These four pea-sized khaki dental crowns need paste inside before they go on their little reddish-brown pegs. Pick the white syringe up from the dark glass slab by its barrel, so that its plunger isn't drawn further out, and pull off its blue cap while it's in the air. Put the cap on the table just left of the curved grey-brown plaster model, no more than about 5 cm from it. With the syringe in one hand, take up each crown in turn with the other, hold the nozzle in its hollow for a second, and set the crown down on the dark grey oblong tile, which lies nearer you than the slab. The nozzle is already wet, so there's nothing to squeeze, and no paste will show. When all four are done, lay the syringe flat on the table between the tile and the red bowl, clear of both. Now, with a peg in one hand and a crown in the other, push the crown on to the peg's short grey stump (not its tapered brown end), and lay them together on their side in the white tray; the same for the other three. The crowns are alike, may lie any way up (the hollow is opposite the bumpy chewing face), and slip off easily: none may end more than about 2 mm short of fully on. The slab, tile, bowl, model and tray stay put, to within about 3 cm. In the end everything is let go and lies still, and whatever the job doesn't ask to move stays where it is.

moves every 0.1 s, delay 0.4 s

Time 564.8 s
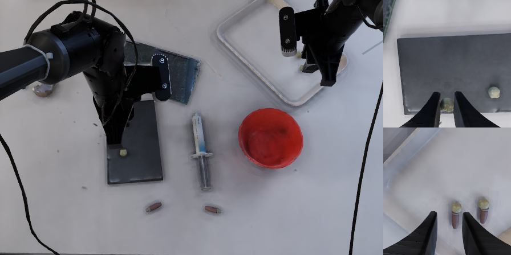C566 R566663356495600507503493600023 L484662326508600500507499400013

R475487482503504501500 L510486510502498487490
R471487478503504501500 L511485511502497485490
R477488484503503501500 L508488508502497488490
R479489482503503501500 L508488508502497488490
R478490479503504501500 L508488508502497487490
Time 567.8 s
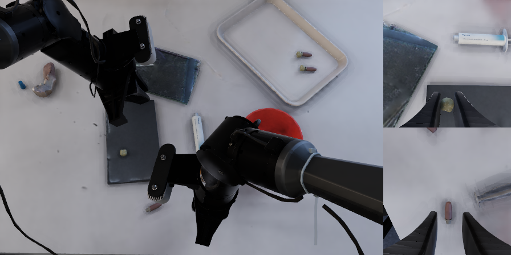C566 R519665287500600498525502597023 L493652333551586504513497401013

R500507503
R500507503
R501508503
R501508503
R500508503
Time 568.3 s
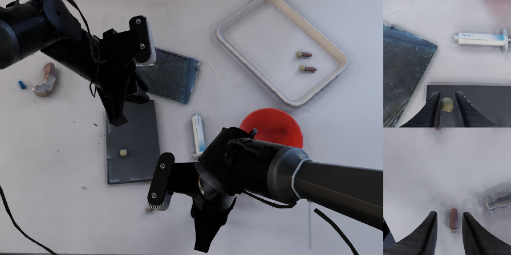C566 R519669287500600499525501597023 L493652333551586504513497401013

R500506503
R500504503
R501501503
R501500503
R500500503
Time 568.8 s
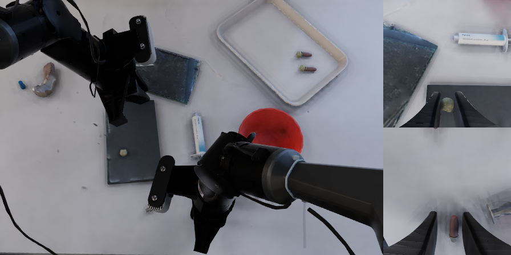C566 R519672287500600499525501597023 L493652333551586504513497401013

R501501503
R501500503
R501500503
R501500503
R500500503
R501499503
R501499503501500500477
R501500503501500500477
R500499503501500500491
R500499503501501500493
R500499503501500500493
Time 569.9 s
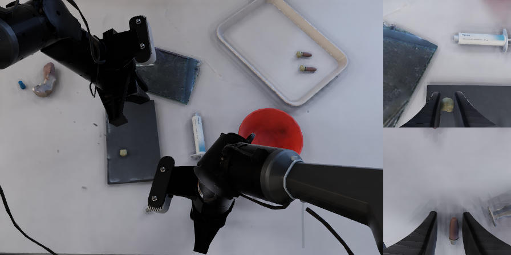C566 R519673287500600499525501597017 L493652333551586504513497401013

R500500502501500500493
R500486502
R500473502
R499470505499507501493
R498472507498513502493
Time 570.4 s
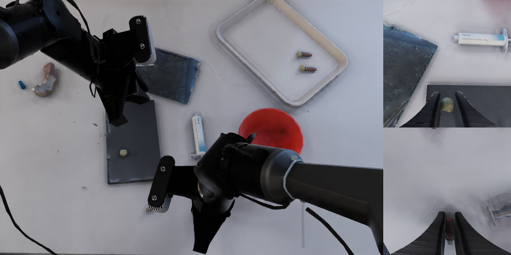C566 R519673287500600499526501596008 L493652333551586504513497401013

R499482509497520503493
R498488509496523503493
R497491510495525504493
R496491511495525504493
R497493511495526504493
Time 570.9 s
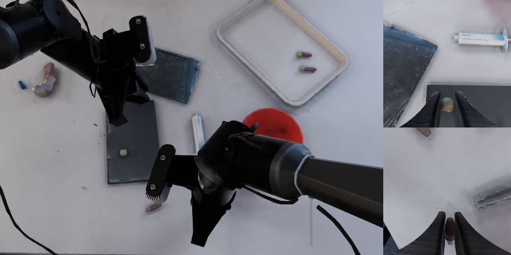C566 R519666289499600500532501595008 L493652333551586504513497401013

R497495511494526503493
R498496511494525503493
R498496512494525503493
R498495512493525503493
R498495512493525503493
